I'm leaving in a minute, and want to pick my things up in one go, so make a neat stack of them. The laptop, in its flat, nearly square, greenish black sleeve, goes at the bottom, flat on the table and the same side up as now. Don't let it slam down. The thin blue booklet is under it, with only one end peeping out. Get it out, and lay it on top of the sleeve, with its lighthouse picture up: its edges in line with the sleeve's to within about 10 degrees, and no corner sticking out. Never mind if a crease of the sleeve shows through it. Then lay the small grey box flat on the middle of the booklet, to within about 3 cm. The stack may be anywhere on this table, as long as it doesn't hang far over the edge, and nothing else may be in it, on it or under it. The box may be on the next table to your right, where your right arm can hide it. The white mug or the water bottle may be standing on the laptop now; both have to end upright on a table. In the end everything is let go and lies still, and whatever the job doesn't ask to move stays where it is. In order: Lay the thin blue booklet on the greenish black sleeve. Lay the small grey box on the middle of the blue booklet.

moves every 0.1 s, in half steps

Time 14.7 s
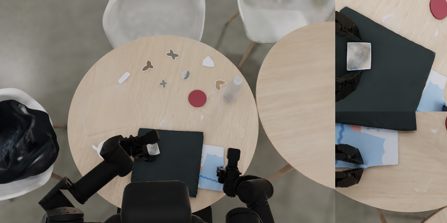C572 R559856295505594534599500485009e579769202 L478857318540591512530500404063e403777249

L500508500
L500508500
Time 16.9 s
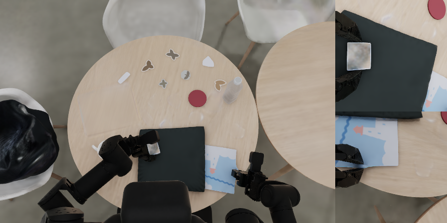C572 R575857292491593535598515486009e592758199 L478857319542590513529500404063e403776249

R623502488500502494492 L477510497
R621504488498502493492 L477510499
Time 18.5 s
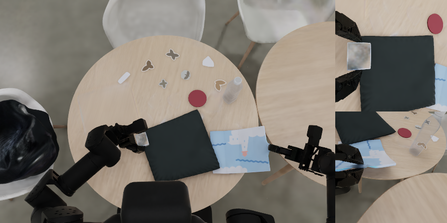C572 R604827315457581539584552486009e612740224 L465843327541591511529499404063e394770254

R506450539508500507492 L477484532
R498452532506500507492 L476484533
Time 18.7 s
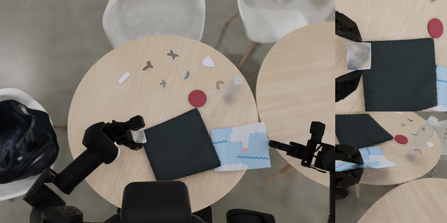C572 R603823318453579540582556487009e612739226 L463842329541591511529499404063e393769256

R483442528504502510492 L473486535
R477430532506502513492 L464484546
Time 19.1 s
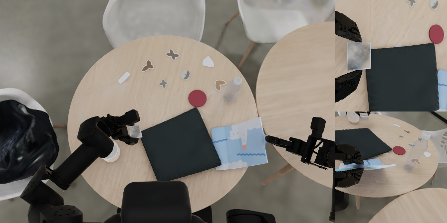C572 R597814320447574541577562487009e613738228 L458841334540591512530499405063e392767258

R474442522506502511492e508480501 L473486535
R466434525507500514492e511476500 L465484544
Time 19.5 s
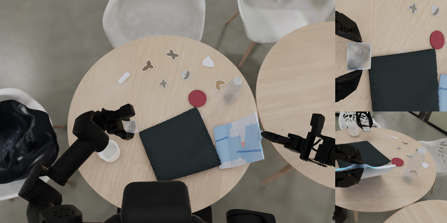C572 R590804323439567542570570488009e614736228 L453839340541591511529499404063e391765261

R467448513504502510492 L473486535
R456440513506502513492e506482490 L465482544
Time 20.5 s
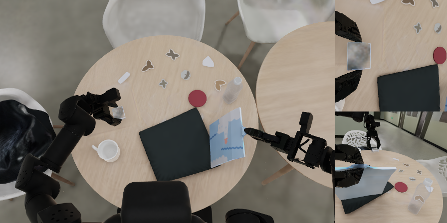C572 R567785321429555544558581491009e614734220 L439835355540591512530499405063e390760269

R478492500e493514491 L502492505e504504500
R463484496503500503492 L502492505
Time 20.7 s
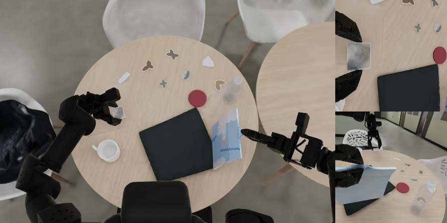C572 R565785320429556544558581491009e613735219 L439835355540591512530499405063e391760269

R448484501 L502494505
R433488495 L500494504
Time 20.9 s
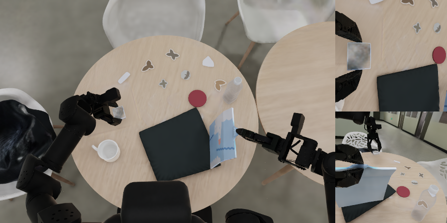C572 R558783320429554545557582491009e612738217 L440835355540591512530499405063e391760268

R430496492 L500496504
R428498491 L500496504
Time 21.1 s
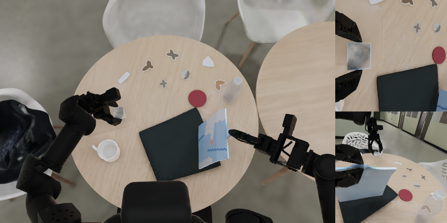C572 R553783319429554545557582491009e611739216 L440835355541591512530499404063e391760268

R430498492 L499496502
R430498492 L499498502
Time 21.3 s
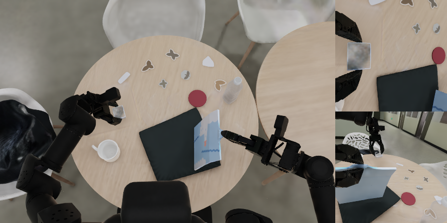C572 R544783318429554545557582491009e610741214 L440835356540591512530500404063e391760269

R428498491
R428496491
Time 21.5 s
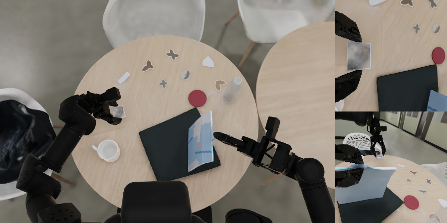C572 R537783317429554545557582491009e609743214 L440834356540591512530500404063e391760269

R428496493
R429496495
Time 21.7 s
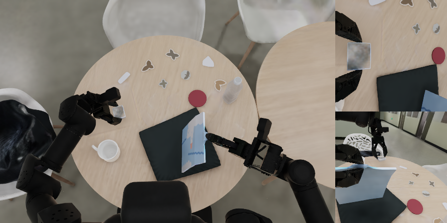C572 R529783316429554545557582490009e608744214 L440834356540591512530500404063e391760269

R429496494
R429494494
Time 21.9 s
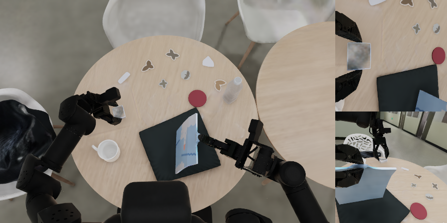C572 R522784315429555545557582490009e607746214 L440834356540591512530500404063e391760269

R428494493
R429494495
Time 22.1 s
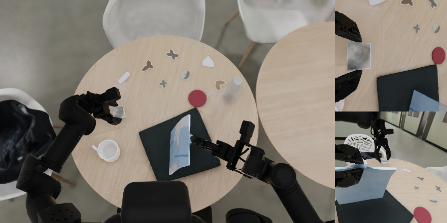C572 R517784314429555545557582490009e606748215 L440835356540591512530500404063e391760269

R429492495
R429492495
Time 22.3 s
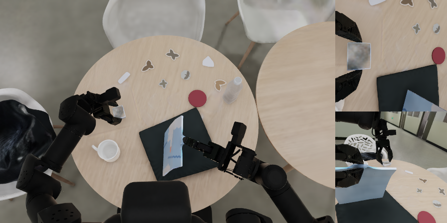C572 R508784312429555544557581490009e603753217 L440835356540591512530500404063e391760269

R427490495
R426490497
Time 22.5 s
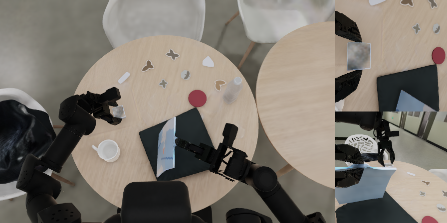C572 R502784311429555544557581490009e601756218 L440835356540591512530500404063e391760269

R426490497
R430490498
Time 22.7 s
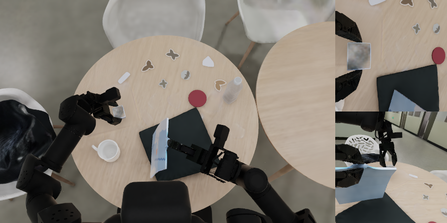C572 R493784310429555544557581490009e596761220 L440835356540591512530500404063e391760269

R456490502
R462490502
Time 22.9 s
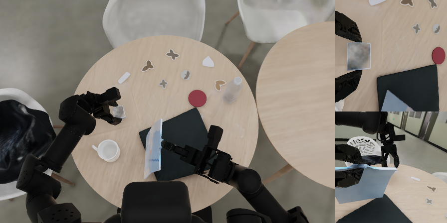C572 R489784310429555544557582491009e593764222 L440835356540591512530500404063e391760269

R466494504
R461492500
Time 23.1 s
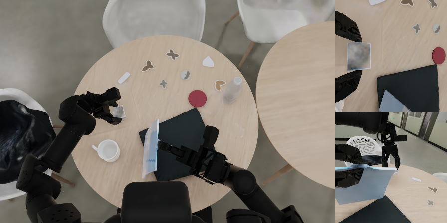C572 R486784309429555544557582491009e591766222 L440835356540591512530500404063e391760269

R471492503
R477494504
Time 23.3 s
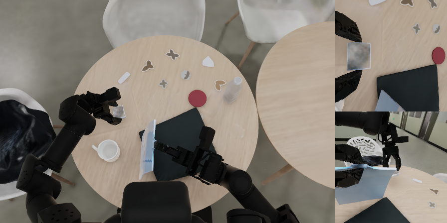C572 R482784309429554544557582491009e588769223 L440835356540591512530500404063e391760269

R483494504
R487496506
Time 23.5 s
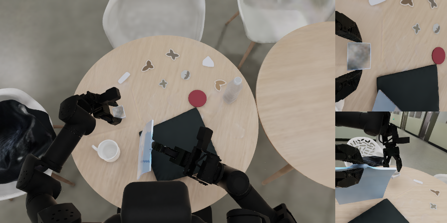C572 R480783308429554544557582491009e586770224 L440835356540591512530500404063e391760269

R489496506
R489496506
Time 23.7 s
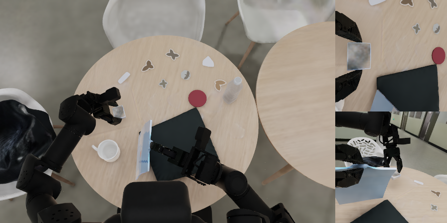C572 R479783308428554544557582491009e585770224 L440835356540591512530500404063e391760269

R491498505
R491498505
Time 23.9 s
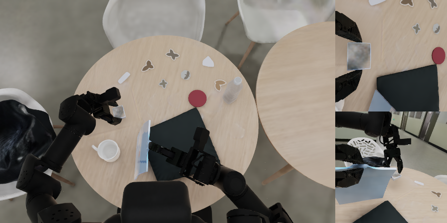C572 R478783308428554544557582491009e584771224 L440835356540591512530500404063e391760269

R495498507
R499498508
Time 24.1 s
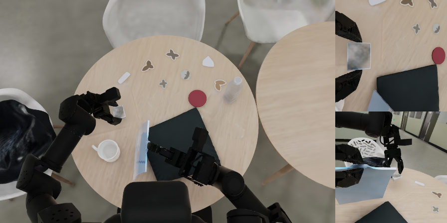C572 R476783308428554544557582491009e583772224 L440835356540591512530500404063e391760269

R503498508
R505500509
R505500509
R505500509
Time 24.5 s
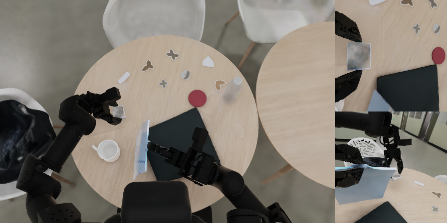C572 R476783308428554544557582491009e583772224 L440835356540591512530500404063e391760269

R504500506
R503500503
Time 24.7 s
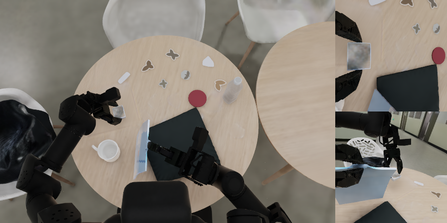C572 R477783308429554545557582491009e583772225 L440835356540591512530500404063e391760269

R503500503
hold
hold
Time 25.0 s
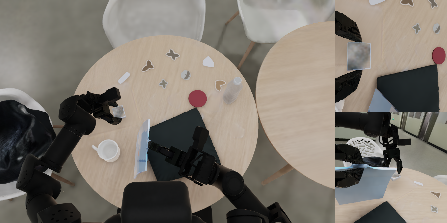C572 R477783309429554545557582491009e583772225 L440835356540591512530500404063e391760269

hold
hold
R497500501500492500492
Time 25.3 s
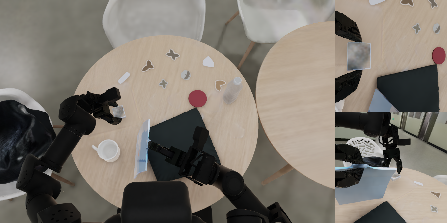C572 R477783309429554545557582491009e583772225 L440835356540591512530500404063e391760269

R497502501500484500492
R499502508501474498492
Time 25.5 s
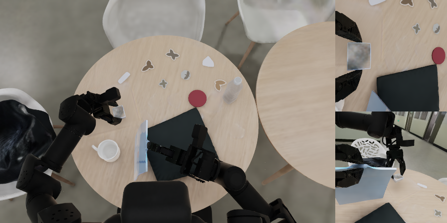C572 R476783308425554538557582496009e585771229 L440835356540591512530500404063e391760269

R500504511501466498492
R502504516503464499492
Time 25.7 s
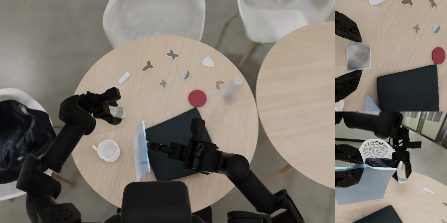C572 R475783308421554530557582501009e587769235 L440835356540591512530500404063e391760269

R504506517503464497492
R512508520503464497492
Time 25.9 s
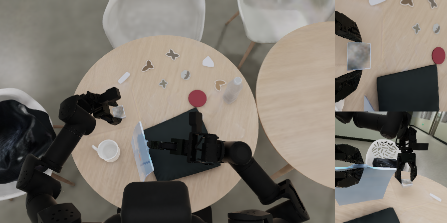C572 R476785309418554517556582511009e588766246 L440835356540591512530500404063e391760269

R517510522503466497492
R538518528503478493492
